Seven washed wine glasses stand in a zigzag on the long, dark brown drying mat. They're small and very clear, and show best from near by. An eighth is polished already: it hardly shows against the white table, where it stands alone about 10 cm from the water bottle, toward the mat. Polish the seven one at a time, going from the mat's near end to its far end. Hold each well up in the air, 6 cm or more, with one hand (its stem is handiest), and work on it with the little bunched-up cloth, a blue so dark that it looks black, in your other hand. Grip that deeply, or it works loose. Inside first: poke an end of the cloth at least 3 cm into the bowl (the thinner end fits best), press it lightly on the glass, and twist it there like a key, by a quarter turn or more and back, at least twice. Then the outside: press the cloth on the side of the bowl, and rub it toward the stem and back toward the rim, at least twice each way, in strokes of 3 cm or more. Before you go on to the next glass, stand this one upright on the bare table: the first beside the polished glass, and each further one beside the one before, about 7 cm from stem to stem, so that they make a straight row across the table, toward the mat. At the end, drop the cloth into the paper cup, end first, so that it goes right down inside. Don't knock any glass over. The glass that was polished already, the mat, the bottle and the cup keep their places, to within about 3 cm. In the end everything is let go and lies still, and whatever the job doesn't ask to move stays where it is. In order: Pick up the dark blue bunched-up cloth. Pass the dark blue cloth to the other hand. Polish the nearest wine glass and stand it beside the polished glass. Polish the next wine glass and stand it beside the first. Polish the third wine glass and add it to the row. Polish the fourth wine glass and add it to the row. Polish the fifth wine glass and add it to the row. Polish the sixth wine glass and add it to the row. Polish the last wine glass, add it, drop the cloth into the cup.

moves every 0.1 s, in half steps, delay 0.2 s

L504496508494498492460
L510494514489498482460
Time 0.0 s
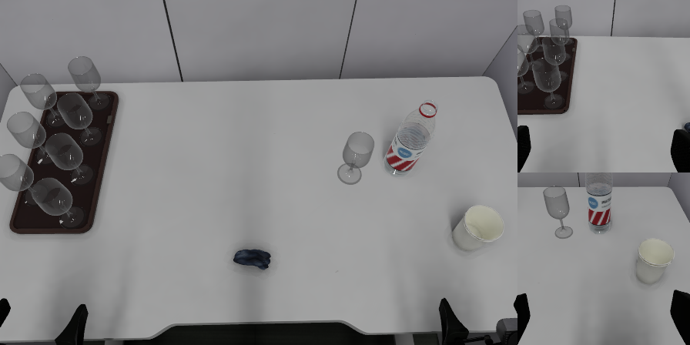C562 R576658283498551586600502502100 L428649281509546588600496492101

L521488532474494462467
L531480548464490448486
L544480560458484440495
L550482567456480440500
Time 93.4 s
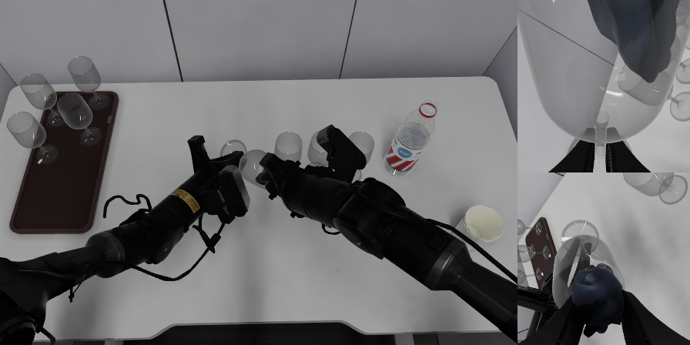C562 R504653328456572554576562480027 L491669349555532577529579446007

R499502502567392415490
R500502500568390413490
R500502500564398418490
R500502500560404425490
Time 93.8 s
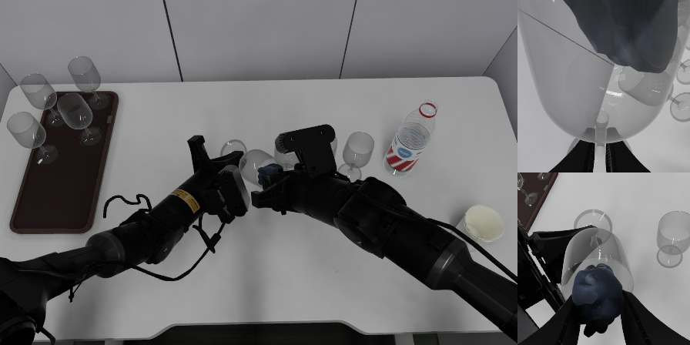C562 R504652329456572554586515549027 L491669349555532577529579446007

R502504501537438449490
R502504501519468473490
R501506498505490491490
R501504498
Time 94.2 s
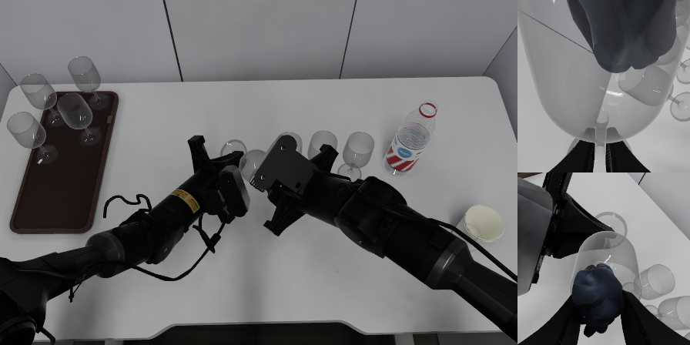C562 R504652329456572554557476578027 L491669349555532577528579446007

R500504500
R500504500
R500504500
R500504500
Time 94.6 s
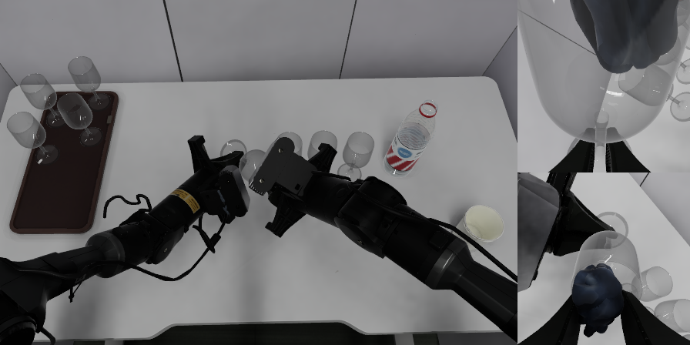C562 R504652329456572554556475579027 L491669349555532577528579446007

hold
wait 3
R504482493
R508460488
R517444478
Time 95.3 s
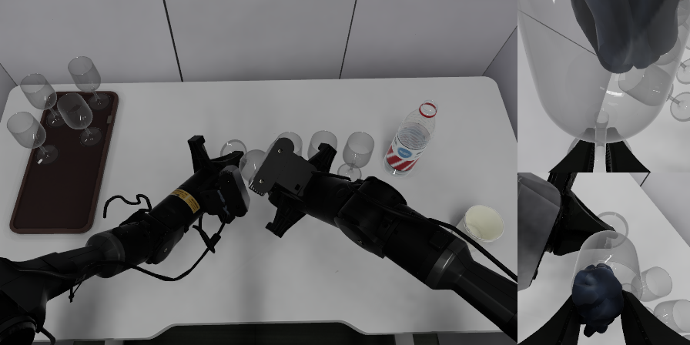C562 R504652329456572554556474579027 L491669349555532577528579446007

R524434470
R521432469 L500500500497498491494
R512434468502500507490 L500500500495496482494
R504444476504500508490 L500500500489492461494
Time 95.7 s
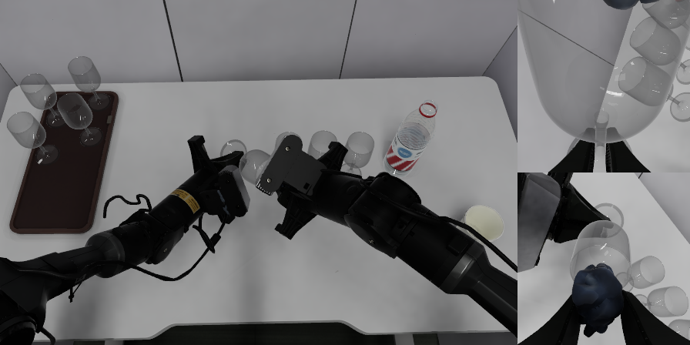C562 R509646325460575552555474579027 L491669349555532577530579446007

R495454482506500508490 L502508494485492449494
R483450493509500511490 L506522489480494443494
R479448501510500514490 L509528486480496443494
R476456515512500514490 L511528487483498455494
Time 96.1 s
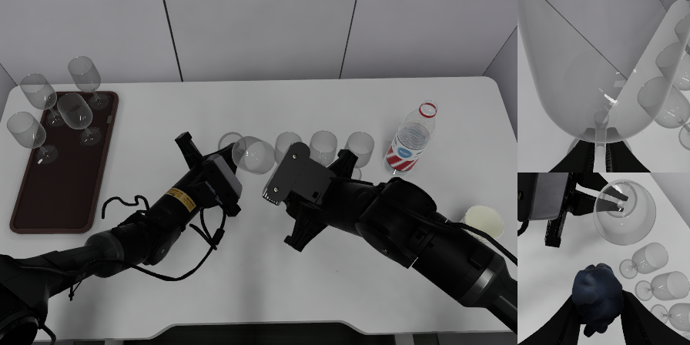C562 R510645320462578549554476581027 L489665351556518581557562446007

R474466523512500514490 L508524488486498466494
R469472530512500514490 L508524488490502484494
R465474537512500514490 L508526488493502496494
R460468540512500514490 L508530488494504504494
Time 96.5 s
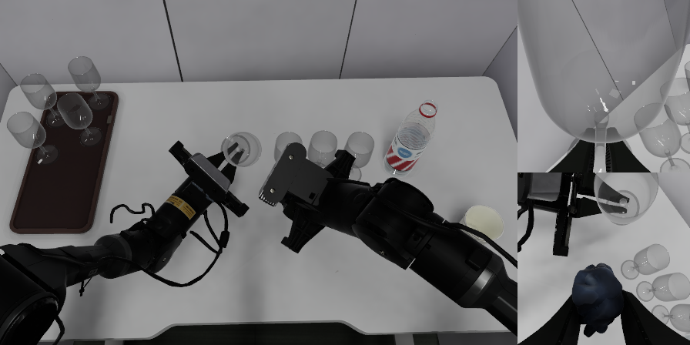C562 R509646321462579549554476581027 L489664351557508582572542445007

R457464541512500514490 L508532488496504507494
R466460533514500515490 L508532488495504509494
R475458526513502517490 L508532488495504509494
R481458521513502517490 L508524488497504510494
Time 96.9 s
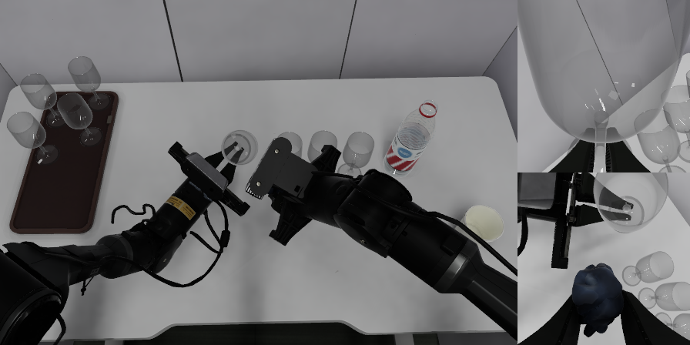C562 R506647324462579548553476581027 L489664351557507582573540445007

R483458520512500514490 L507516492498504508494
R484458518512500514490 L506510494
R484458518512500514490 L503508497
R487464515511502512490 L503506497
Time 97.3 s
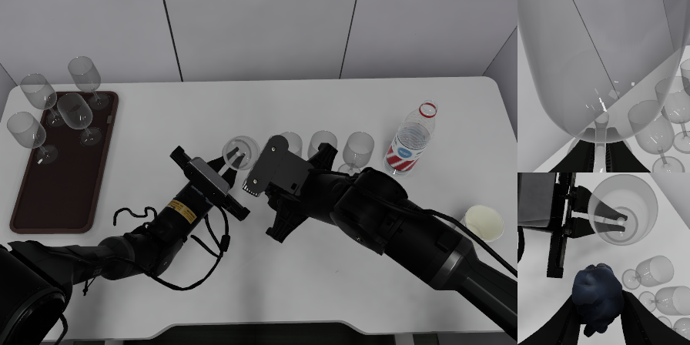C562 R504647325461578549554476581027 L490667350557510581572542444007

R493476508506500508490 L503504499
R499486504
R499490502
R497490501
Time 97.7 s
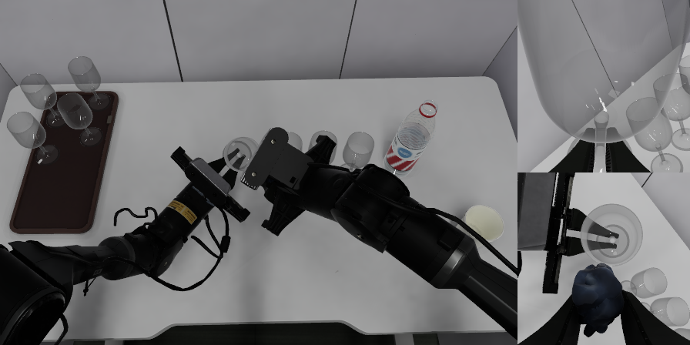C562 R503644326458575552555475580027 L490668350558511581571542444007

R497490501
R497492501
R497492501
R498494499
R498494499
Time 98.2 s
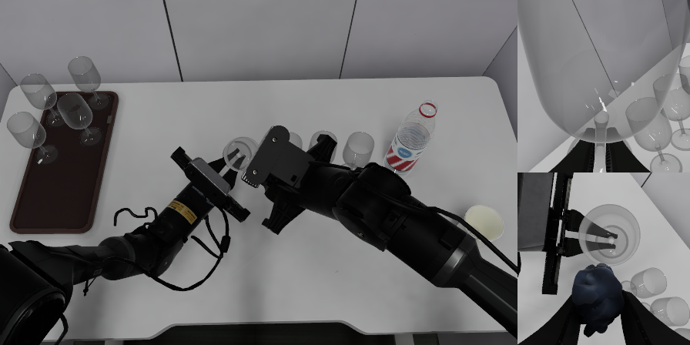C562 R503644326458575552555476580027 L490668350558511581572541444007

R498494499
R498496499
R498496499
R498496499
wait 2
R498510506
R499520510
R497536516
R497552522
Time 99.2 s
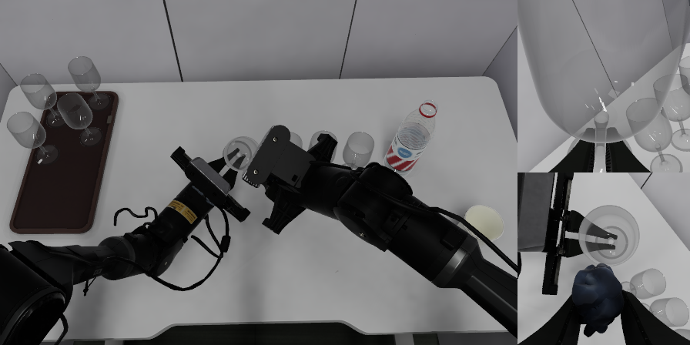C562 R503643327457574552555476580027 L490668350557511581572541444007

R497562528 L503496497
R496568532 L506492496
R493560527 L506492496
R493550521 L506492496
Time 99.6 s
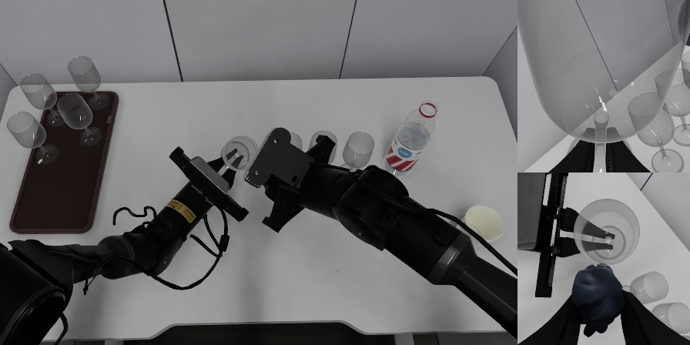C562 R503649330456573553555475580027 L489669351557512581572541444007

R493522510 L506492496
R493500502 L506494496
R497480491 L506494496
R499464483 L503494497
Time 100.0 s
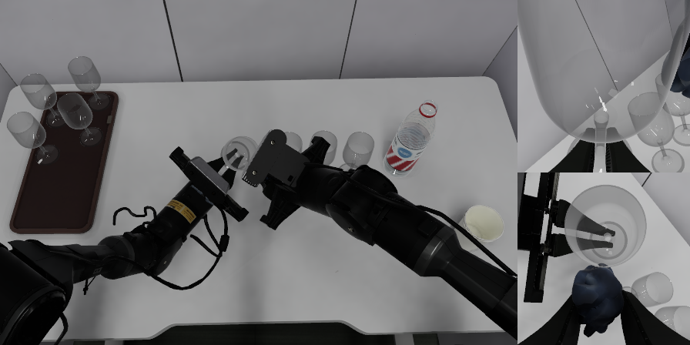C562 R502652332457573553555475580027 L489669351557512581572541444007

R501452477
R500442473 L497504501
R500448475 L495512503
R500456479 L495512503
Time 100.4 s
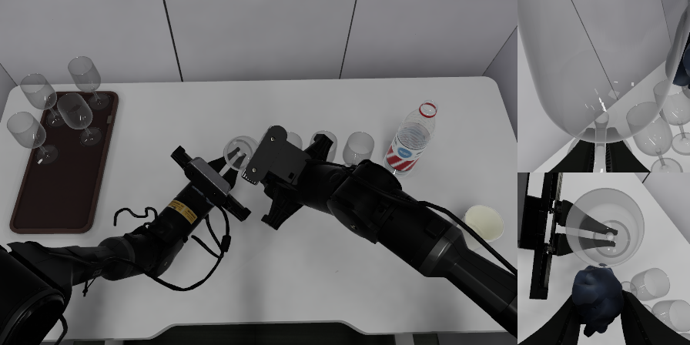C562 R503647329459575551555476580027 L490666350558509581572541444007

R499490496 L495510503
R499520508 L495510503
R498542518 L495510503
R495554523 L497508501
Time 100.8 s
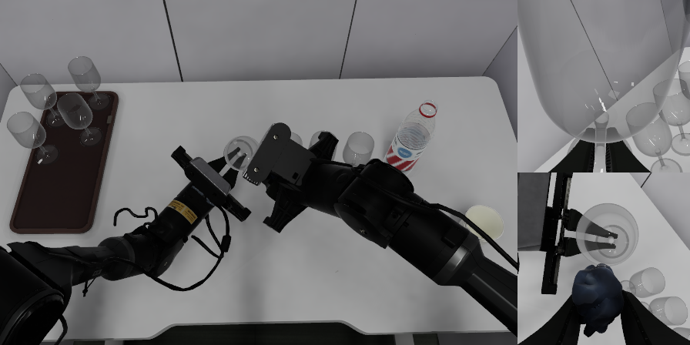C562 R503643327458574552555476580027 L490667350558510581572541444007

R494560525
R495566530 L503494499
R493558527 L503492497
R493550523 L503492497
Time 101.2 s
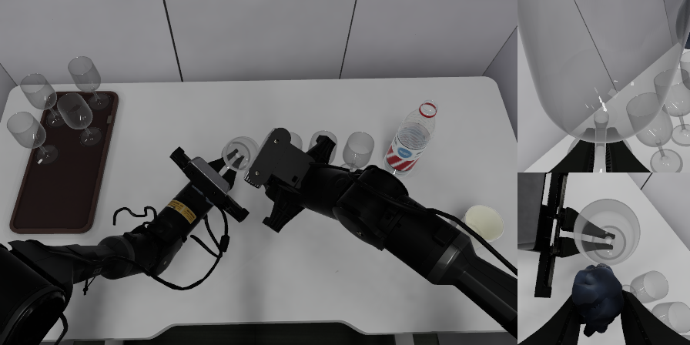C562 R503649330457573553555475580027 L489669351557513581571541443007

R492522512 L503492497
R491498503 L503492499
R494480492 L503492499
R499466485 L503494499
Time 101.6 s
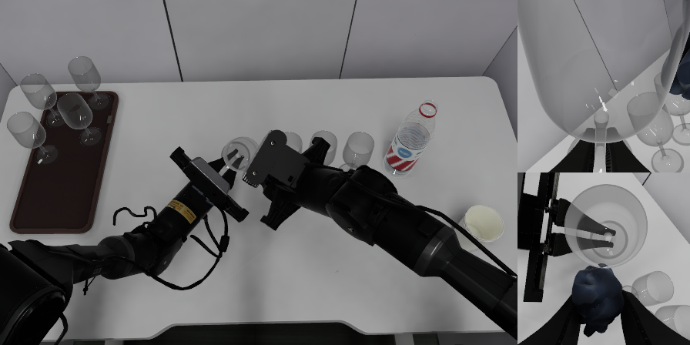C562 R502652331457574552555476580027 L489669351557512581571542444007

R502458482
R501450477 L500504500
R500456479 L497508501
R502464482 L497508501
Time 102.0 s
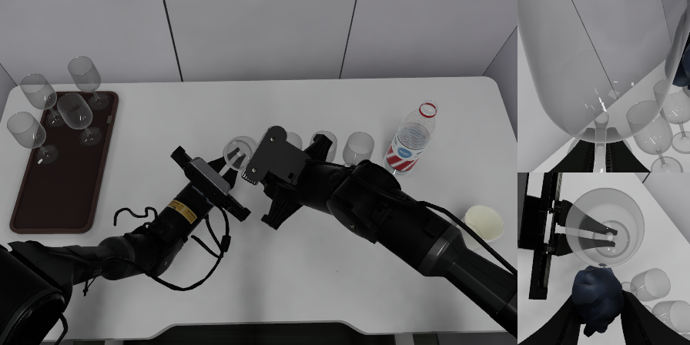C562 R503648329458575551555476580027 L490667350558510581572541444007

R499478489 L497508501
R498488493 L497506501
R497494497 L497506501
R496494499 L497506501
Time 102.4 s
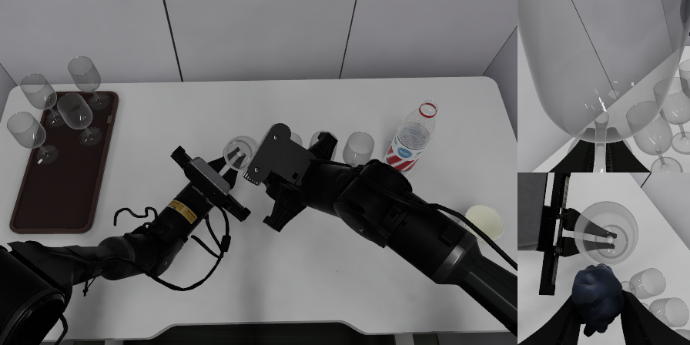C562 R503644327458575552555476580027 L490667350558510581572541444007

R496494499 L497504501
R496494499
R498494499
R498496499
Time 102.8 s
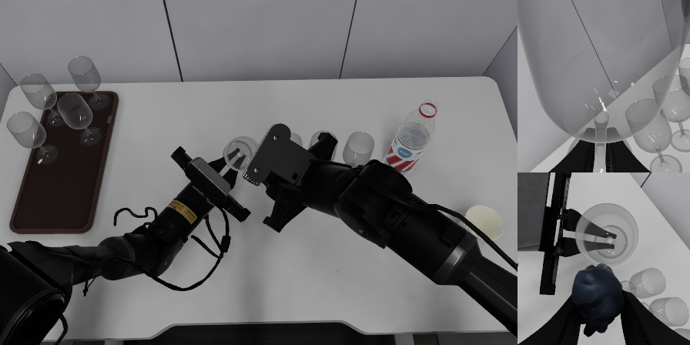C562 R503644327458575552555476580027 L490667350558510581571541444007

R498496499
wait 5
R504498495 L489496507
R509494490 L481492515
R524488478 L478528531474490490494
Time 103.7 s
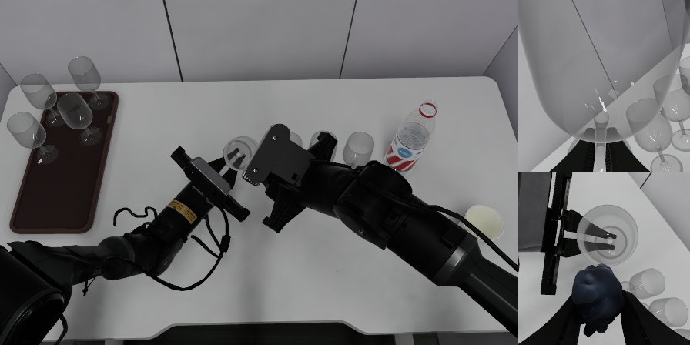C562 R503643327458574552555475580027 L490668350558511581571542444007

R540488469 L481560546450482480494
R557498460494502492490 L484586562435472468494
R565514456490502486490 L484596570430466463494
R558532462485502482490 L495600568444468465494
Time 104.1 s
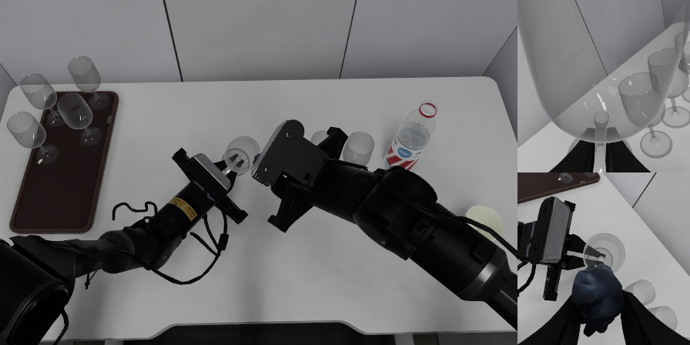C562 R506632324452566557557474578027 L489680353556529578572529437007

R547540471485502482490 L506598565459472470494
R533548481485502482490 L518582556480480477494
R525554487484502484490 L523566552493484481494
R522556490482502484490 L522536543502486482494
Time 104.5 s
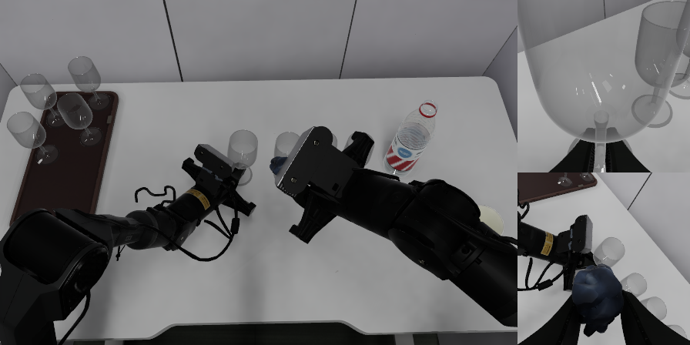C562 R511629320452566558557473578027 L490702360550548572581505441007

R522554490482502484490 L523512539506486481494
R520554490484502484490 L516498535507488483494
R520552492484502484490 L508504528504488487494
R515544492487502487490 L501506521502488488494
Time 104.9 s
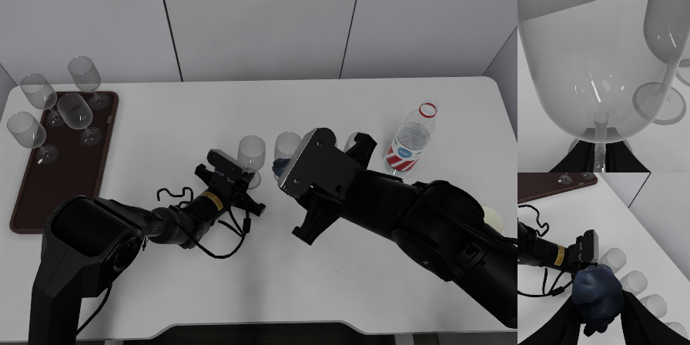C562 R511630319453567557556474578027 L495710364550546574582503442007

R510528495492502491490 L497508516499490489494
R503518499496500494490 L492508512497490491494
R500510500 L490506511496490492494
R500504500 L488506511496490492494
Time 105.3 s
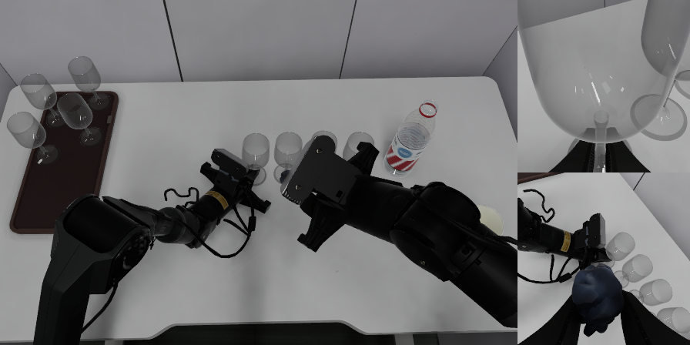C562 R514635318457572554556475579027 L496710365551542575582503443007

L489506509494490492494
L489506509494490494494
L489506509496492494494
L491506508497494497494
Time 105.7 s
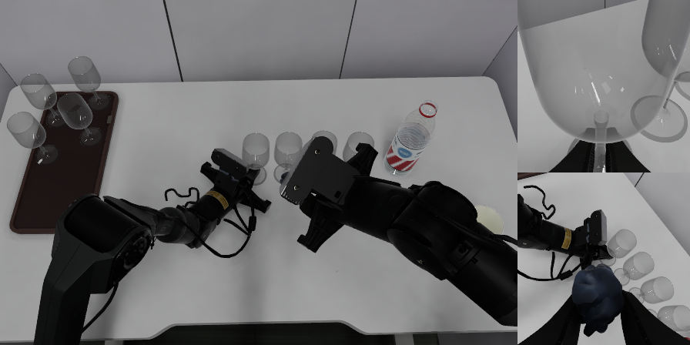C562 R514635318457573553555475579027 L496710366550542575583501444007

L492506504
L493504502
L496504501
L496504499
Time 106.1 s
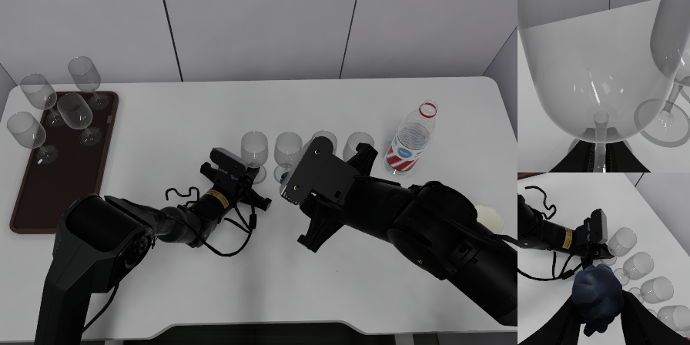C562 R514635318457573553555474579027 L496710366550542576584500445007

L496504499
L496504499
L496504499
L498504499
L498504499
L498504499
L498504499
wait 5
L498502499500500500530
L498502499500500500530
L502494501503500499520
L508476507508500496500
L506476506508500496500
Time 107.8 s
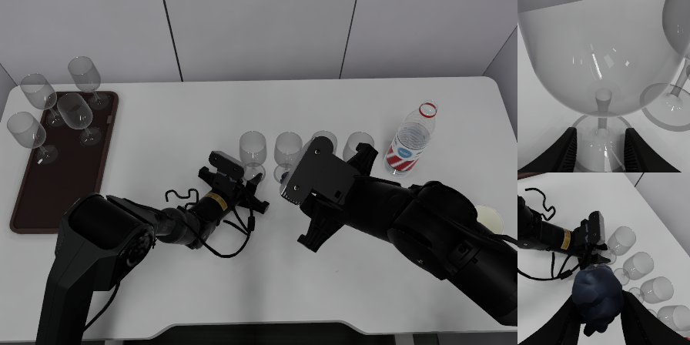C562 R514635318457573553555474579027 L495714366548546575584499446035

L507478504508502496500
L507478504505502497500
L507480504505502497500
L507480504505502497500
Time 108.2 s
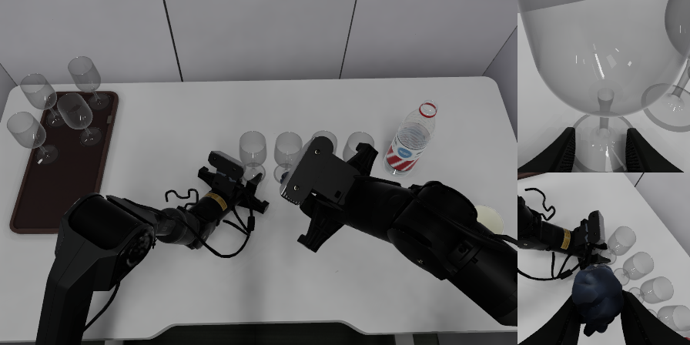C562 R514635318457573553555474579027 L494714366548545575585499447035

L501480496
L495482490
L481482467
L470480448
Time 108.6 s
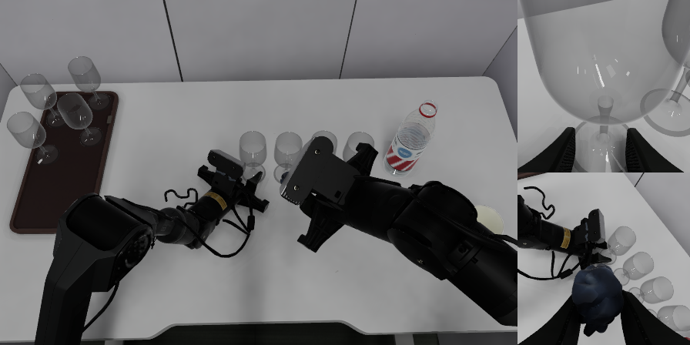C562 R514635318457573553555474579027 L494711365548544576585499447035

L456474427
L447468416
L420468449503490499500
L395470485505480497500
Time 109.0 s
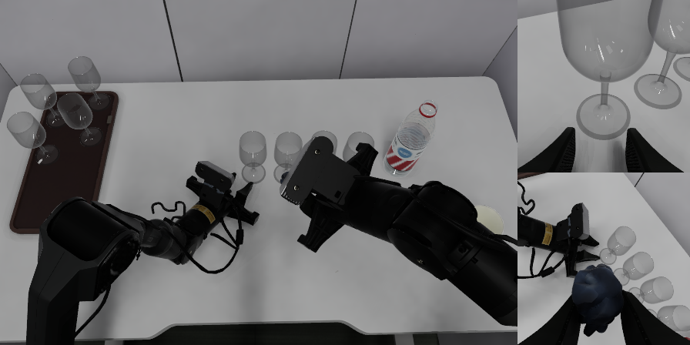C562 R514635318457573553555474579027 L487708354548544576585499447035

L372476526505468497500
L359482547505462497500
L352484547503460499500
L348484541503460499500
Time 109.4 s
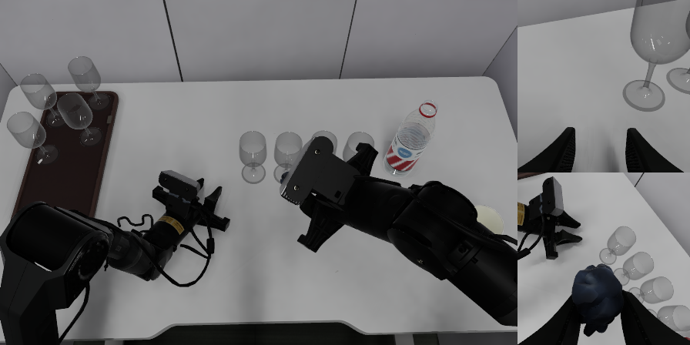C562 R514635318457573553555474579027 L468704355536542583592499460035

L344484527503460499500
L342486521503460499500
L342484508503460499500
L344484500503460499500
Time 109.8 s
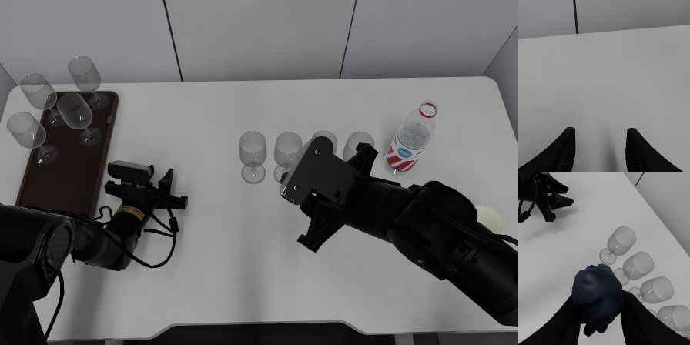C562 R514635318457573553555474579027 L441701361515541590599500484035

L346484488503460499500
L347484480503460499500
L350484470503460499500
L352486465504460501500
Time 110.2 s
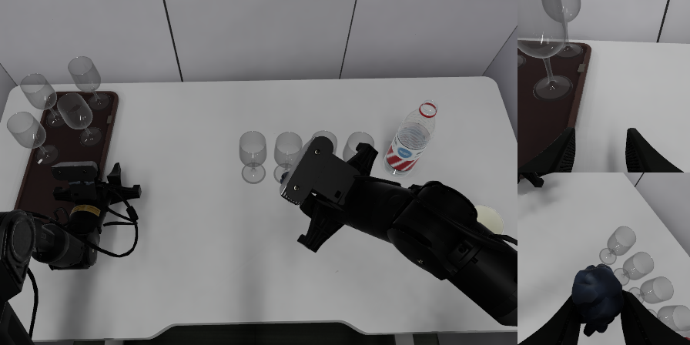C562 R514635318457573553555474579027 L414698360492539592600499509035

L373494478502468501500
L391502492502472501500
L433508512502484501500
L465516524
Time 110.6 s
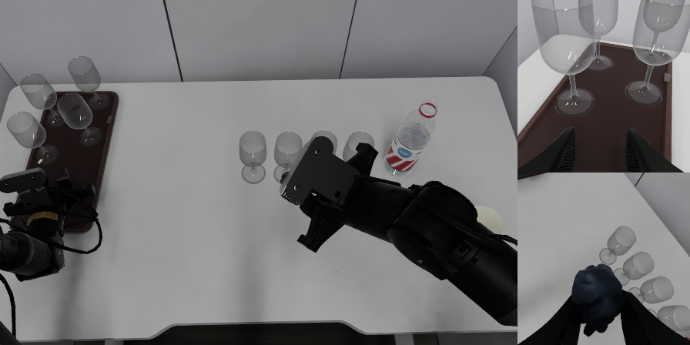C562 R514635318457573553555474579027 L391696356473537589595499530035

L488518519
L496514511
L499512504
L499512504
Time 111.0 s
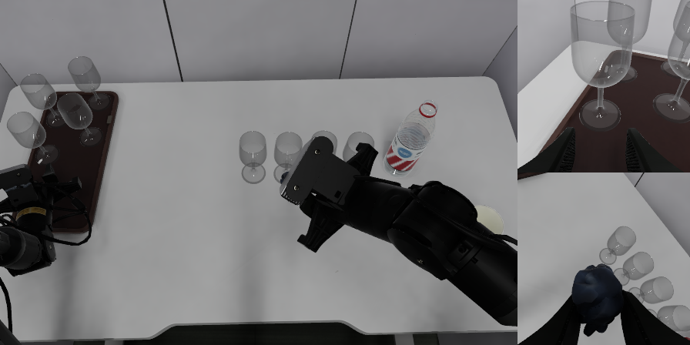C562 R514635318457573553555474579027 L386697358470536588595499532035

L499512504
L499510504
L499508502
L500506500
L500504500
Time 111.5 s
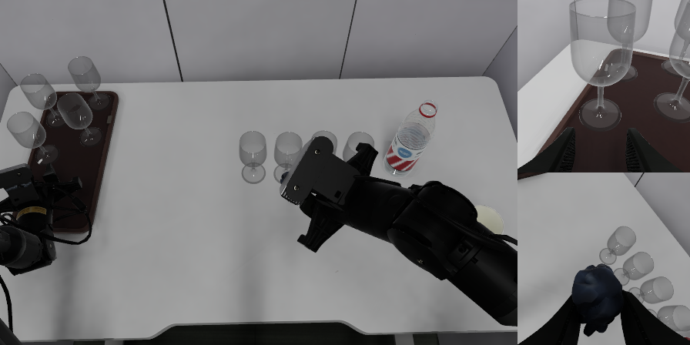C562 R514635318457573553555474579027 L386698359470537588595499532035

hold
hold
hold
L496506511
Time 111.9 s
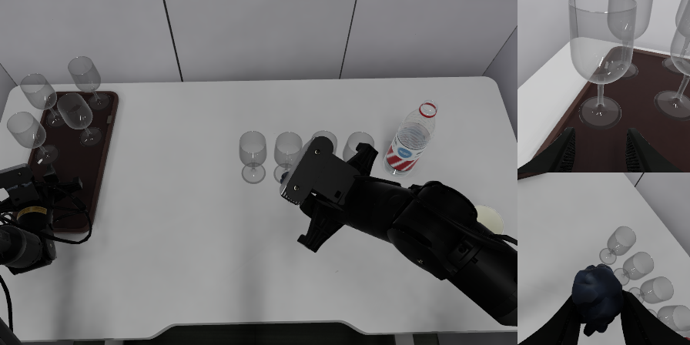C562 R514635318457573553555474579027 L386699359470537588595499532035

L491510522
L481522544
L476530562
L474532567
L477530566
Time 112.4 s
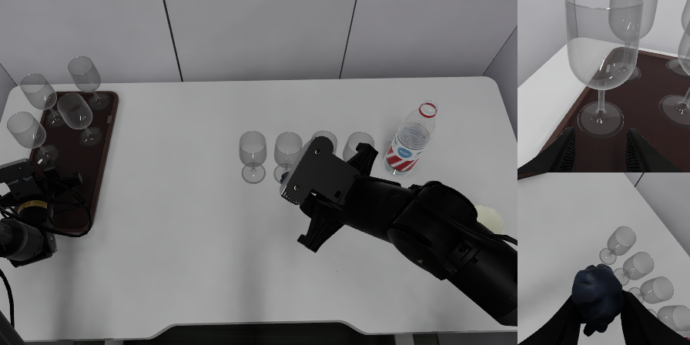C562 R514635318457573553555474579027 L384702365470537588594499533035

L483522551
L488516538
L492510525
L497506516
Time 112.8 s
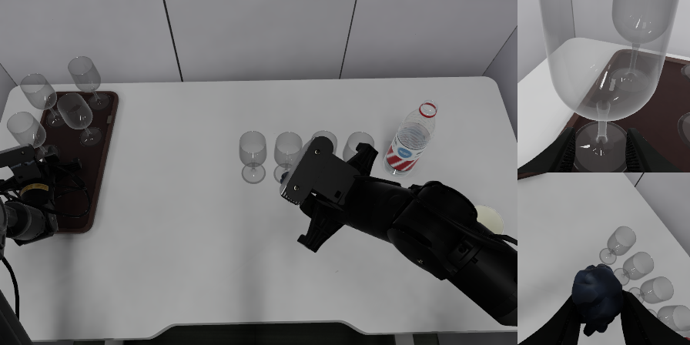C562 R514635318457573553555474579027 L380706375470538588594499533035

L499502508
hold
hold
hold
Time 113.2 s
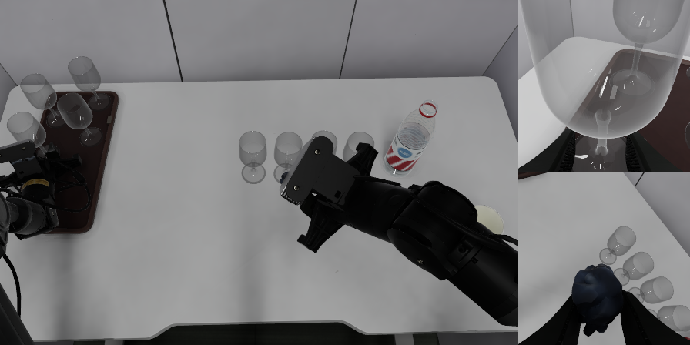C562 R514635318457573553555474579027 L379707376470538587594499533035

hold
L502498501500502500465
L502498501500502500465
L500498500500500500481
L500498500500500500494
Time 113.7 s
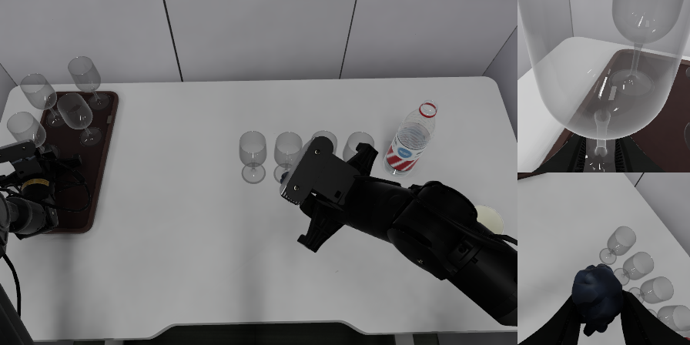C562 R514635318457573553555474579027 L380707377470538588595499532007

L500498500500500500494
L500498500500500500494
L500490500
L501480498
L510448468
L520416437
L540396416503504503494
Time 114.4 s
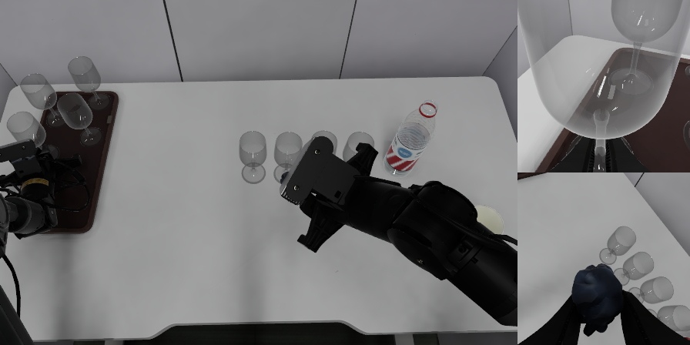C562 R514635318457573553555474579027 L380706375471540587595499532007

L555390408502508507494
L591404439501522517494
L623420470499536529494
L648442504498548537494
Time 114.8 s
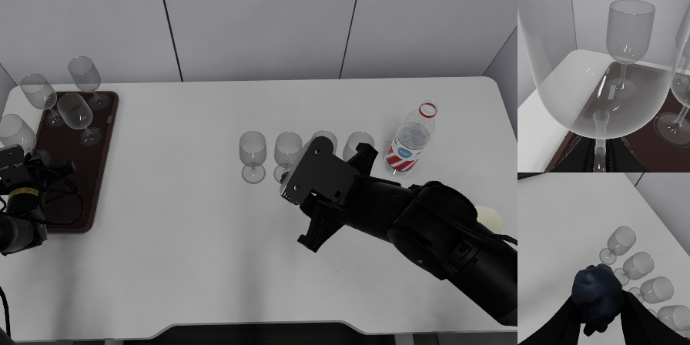C562 R514635318457573553555474579027 L388688362473538588596501529007

L654458518499552542494
L656468519501552542494
L656470517505552544494
L656466510509552543494
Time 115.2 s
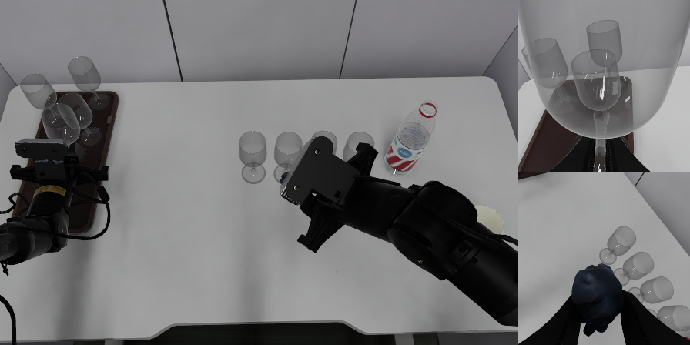C562 R514635318457573553555474579027 L414681364493536593597523499007

L656462506512552540494
R497506503 L657460496515552538494
R494512506 L657460488517550537494
R490522511 L657460477521552538494
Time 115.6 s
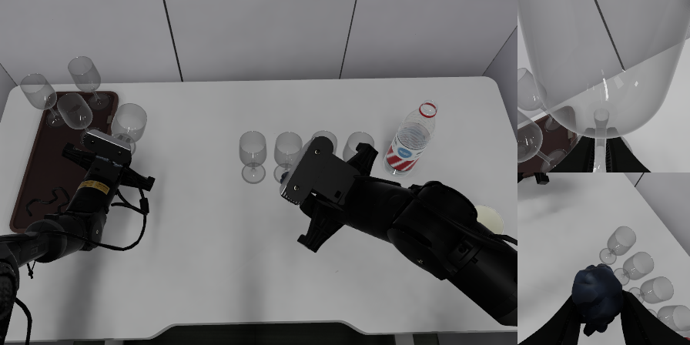C562 R514635318457573553555474579027 L440678364515534593584545470007

R486526517 L655460468522552536494
R487522515 L651460461524550535494
R489514513 L652458452525550533494
R493506508 L634462449524546529494
